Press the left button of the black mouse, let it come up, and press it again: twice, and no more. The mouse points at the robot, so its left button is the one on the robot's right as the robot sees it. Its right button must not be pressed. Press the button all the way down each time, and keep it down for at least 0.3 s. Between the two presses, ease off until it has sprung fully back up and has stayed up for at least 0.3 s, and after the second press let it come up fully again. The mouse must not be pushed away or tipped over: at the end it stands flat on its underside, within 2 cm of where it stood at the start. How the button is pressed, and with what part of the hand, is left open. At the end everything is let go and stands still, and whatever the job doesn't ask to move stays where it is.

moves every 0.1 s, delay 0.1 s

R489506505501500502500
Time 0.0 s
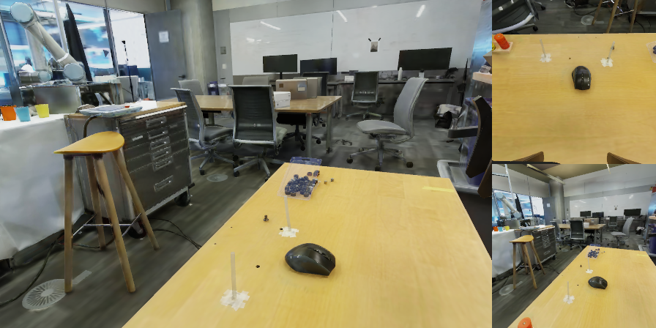C519 R580545349431565533543500590074

R478511511502500505500
R461522518504500508500
R449537524504500509500
R443548526504500509500
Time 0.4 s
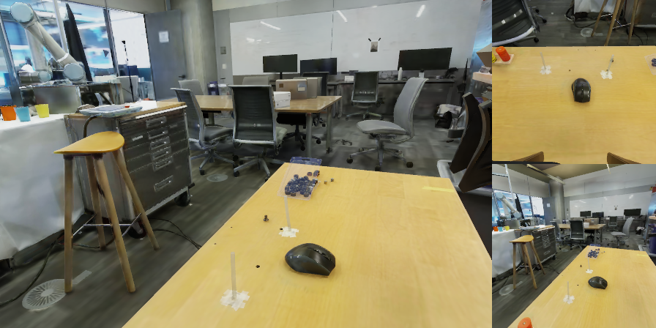C519 R572547353426558535543500590074

R440547527505500511500
R438541527507500514500
R437536528508500516500
R438535527508500517500
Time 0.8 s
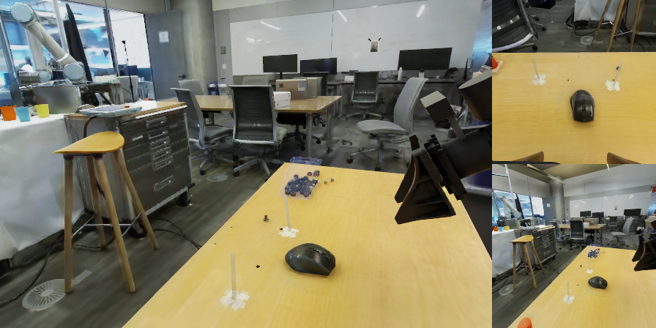C519 R554563361422550537543500590074

R442537526508500516500
R449536522507500515500
R454532519506501513500
R461523516505501512500
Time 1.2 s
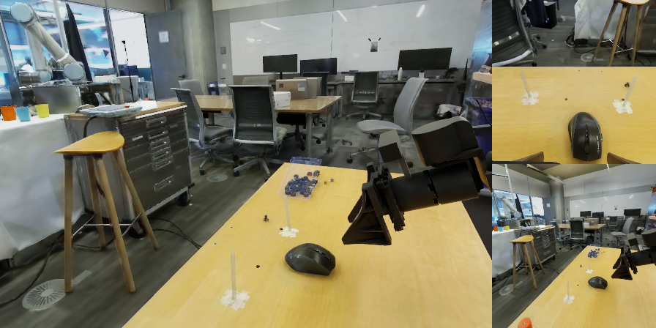C519 R539578368417539539543499590074

R464514514505501512500
R471507512505501511500
R477507509504501509500
R484508505502501506500
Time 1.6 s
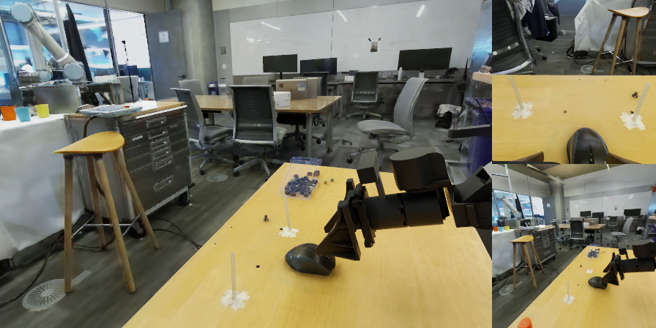C519 R530582373414529541543499590074

R489510503501500503500
R493510501
R496511500
R497512499
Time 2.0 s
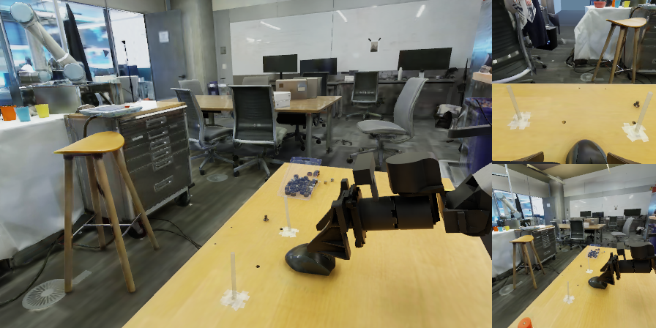C519 R527581374413525542543499590074

R498514498
R499515498
R499515498
R500514498
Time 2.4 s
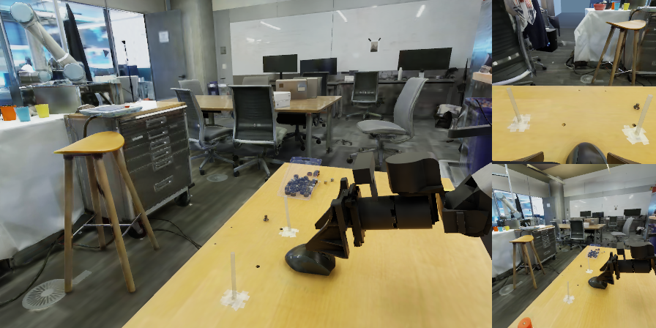C519 R527582374413525542543499590074

R500509498
R500503499
hold
hold
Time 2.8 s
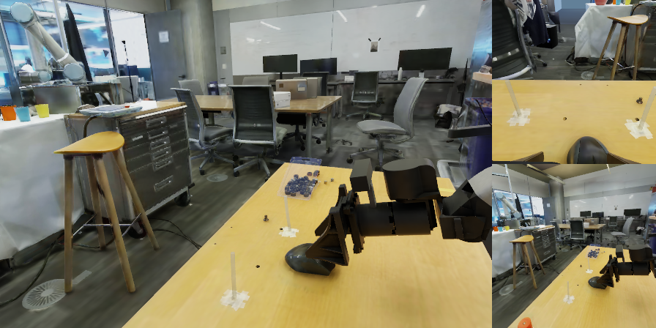C519 R527585373413527541543500590074

hold
R502506499498501497500
R504513498497501494500
R507519497496501492500
R510523496495500490500
R512526495495500489500
R513527495495500489500
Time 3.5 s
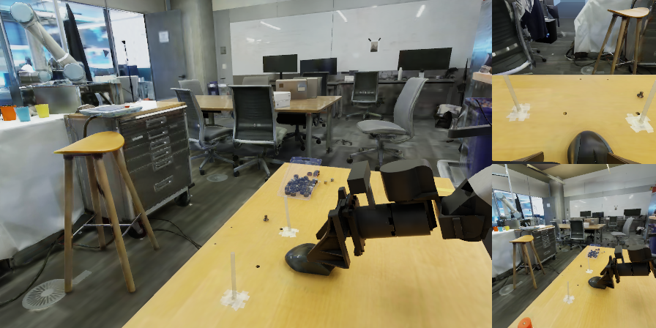C519 R528588372415532541543500590074

R513526494495500489500
R514526494495500489500
R514526494494500488500
R515526494494500488500
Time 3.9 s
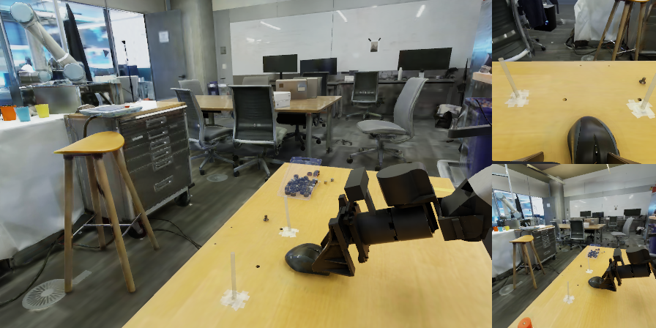C519 R530592371417539540543500590074

R513523494495500490500
R514523494496500490500
R514523494496500491500
R514523494496500491500
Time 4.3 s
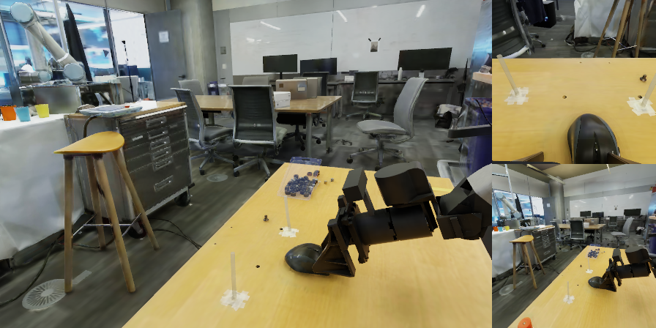C519 R530592372417540540543500590074

R514523494496500491500
R514523494496500491500
R505507499499500498500
R496492503503500506500
R490478506506500512500
R484464509509500518500
R483463509509500518500
R485464508508500516500
R493481504504500508500
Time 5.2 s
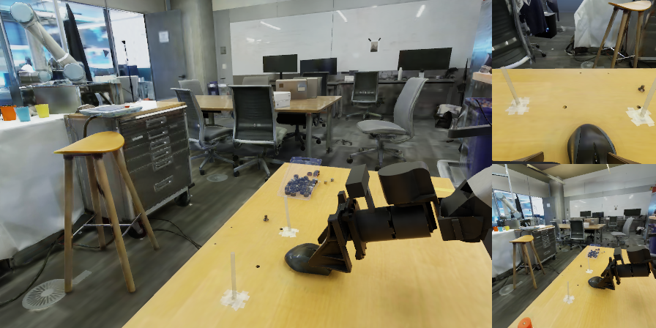C519 R528587373414531541543500590074

R500497501501500501500
R504506499499500497500
R506512498497500495500
R507513497497500494500
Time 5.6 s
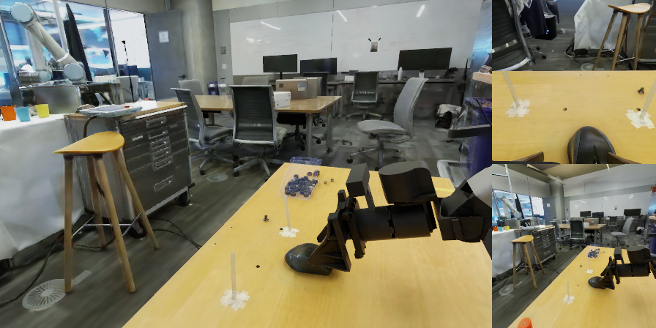C519 R529589372415534541543500590074

R507512497497500495500
R507510497498500495500
R508513497497500494500
R511517496496500492500
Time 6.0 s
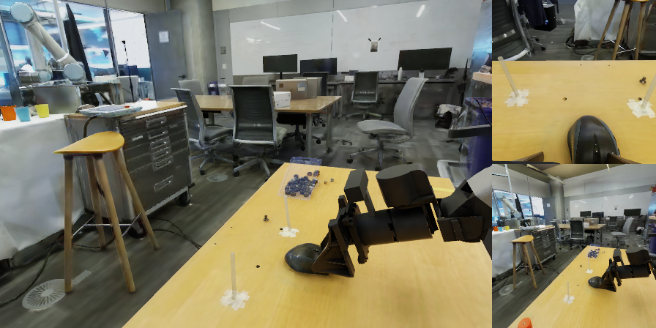C519 R530592372417538540543500590074

R513521494495500490500
R513521494495500490500
R513521494495500490500
R513521494495500491500
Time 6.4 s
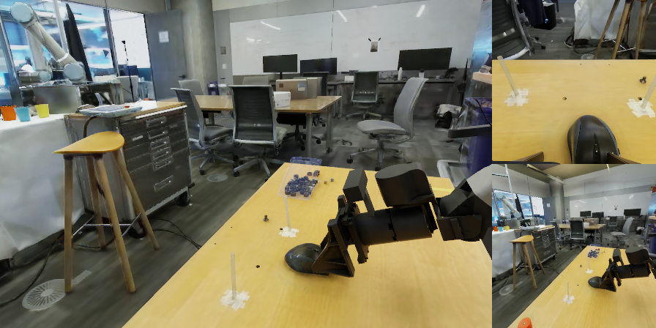C519 R530592372417539540543499590074

R513521494495500491500
R504505499499500499500
R495489503503500506500
R489474506506500513500
R484460509509500519500
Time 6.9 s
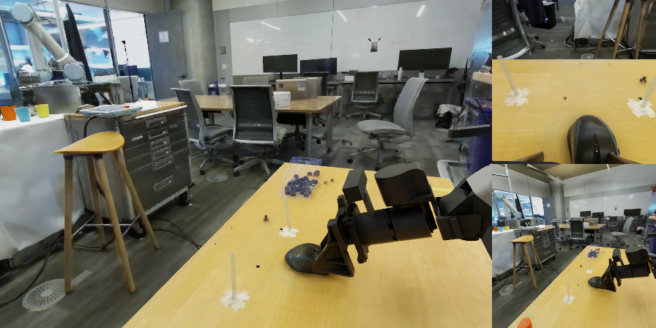C519 R530592372417539540543499590074

R484461509508500518500
R485463508507500516500
R488470506506500513500
R490474506505500511500
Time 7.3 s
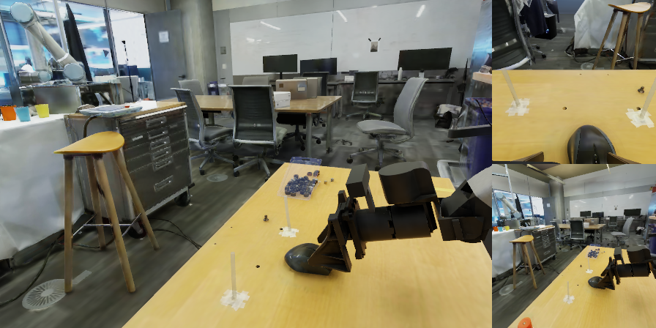C519 R528588373414532541543500590074

R491475505505500511500
R491476505505500510500
R492478504504500509500
R494483504503500507500
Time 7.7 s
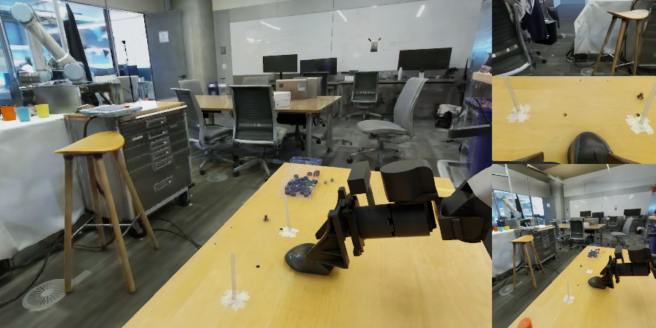C519 R527585373413527542543500590074

R496487503503500506500
R497490502502500504500
R498495501
hold
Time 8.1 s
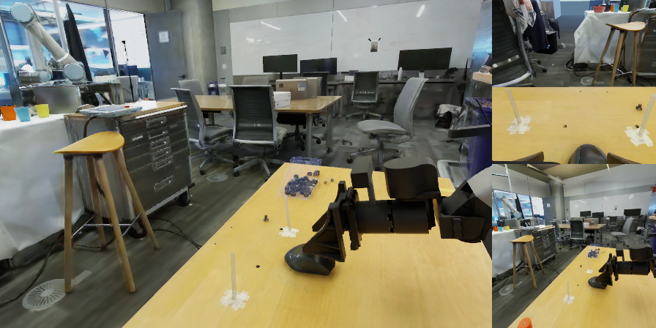C519 R525582374412521542543500590074

hold
R501502500
hold
R501502499
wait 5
R501488500
R501474500
R507458497
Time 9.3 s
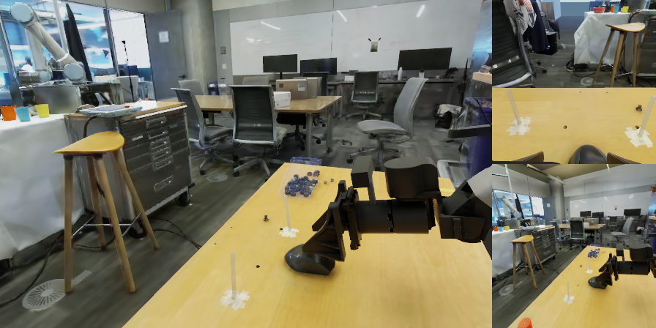C519 R526583374412524542543500590074

R511439494
R523435489501500502500
R535446483500500500500
R544475478498500495500
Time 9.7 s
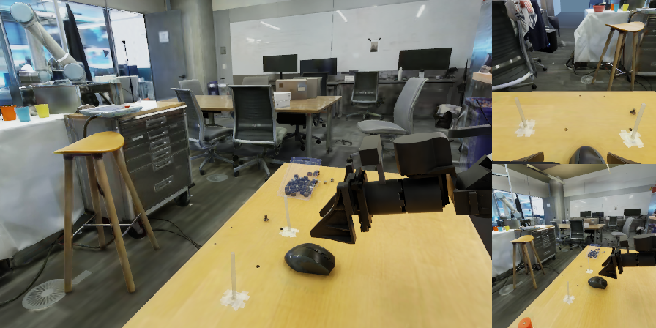C519 R532567371412523542543500590074

R547499477496500491500
R538511481495500490500
R530510486496500491500
R516500492498500496500
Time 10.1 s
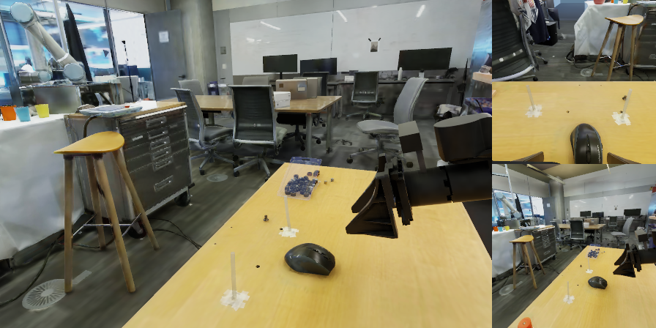C519 R545570364415534541543500590074

R509493496
R504489498
R503488498
R503487498
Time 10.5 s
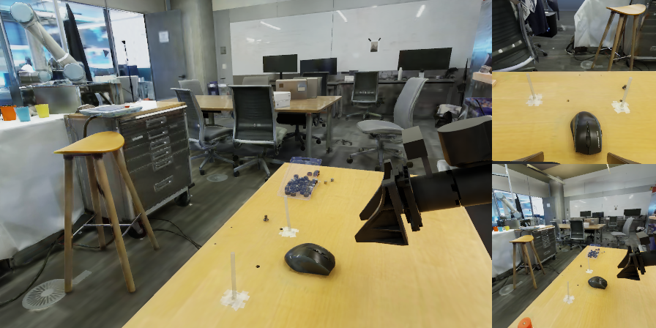C519 R546571364416535540543500590074

R502487499
R502488500
R500492500
R500498500
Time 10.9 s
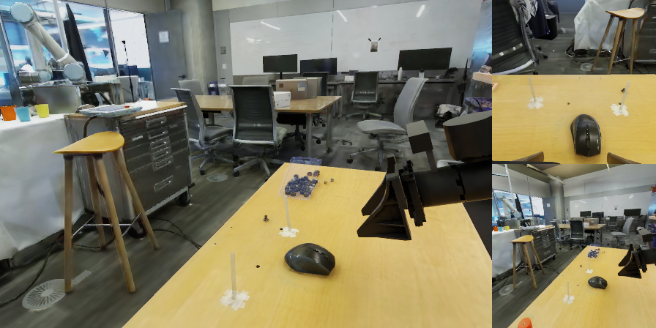C519 R546567364415533541543500590074

hold
hold
hold
hold
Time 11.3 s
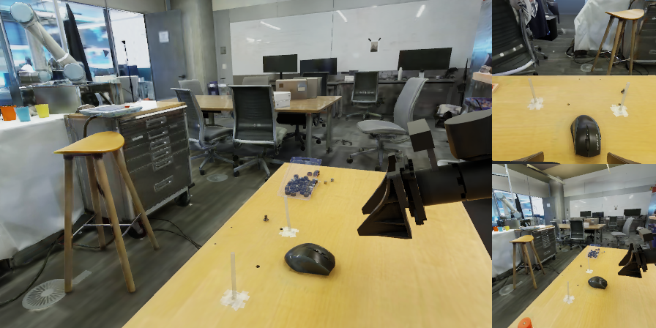C519 R546568364415533541543500590074

hold
hold
hold
hold
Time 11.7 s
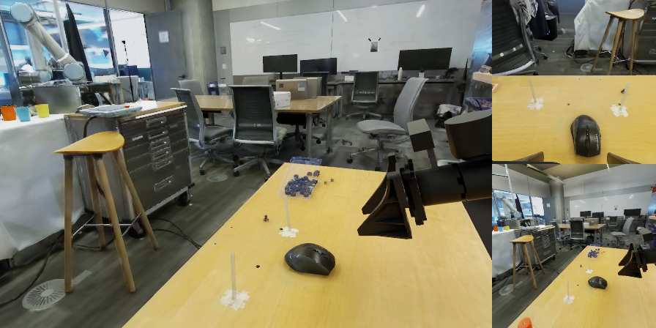C519 R546568364415533541543500590074

hold
hold
hold
hold
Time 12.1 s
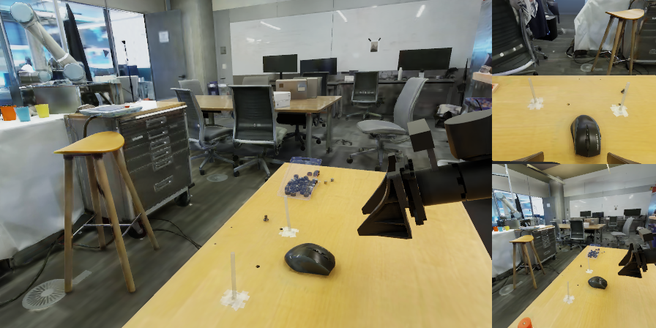C519 R546568364415533541543500590074

done
